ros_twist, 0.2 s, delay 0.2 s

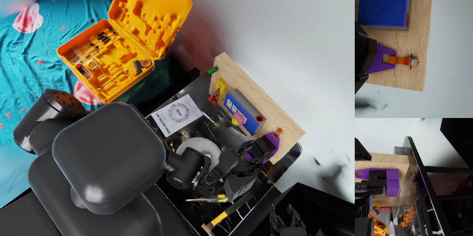R 383 -294 131, 59 69 -42, -76 65 -1, 42. L 473 -116 146, 99 -10 -5, -9 -99 9, 50. Camera 33 -205 1086, 30 34 -89, 75 -66 0

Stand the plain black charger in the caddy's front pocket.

right_twist: {linear: {x: 0.000, y: 0.000, z: 0.000}, angular: {x: 0.00, y: 0.00, z: 0.00}}
right_gripper: {position: 0.042}
left_twist: {linear: {x: 0.002, y: -0.003, z: -0.026}, angular: {x: 0.00, y: 0.00, z: 0.00}}
left_gripper: {position: 0.008}
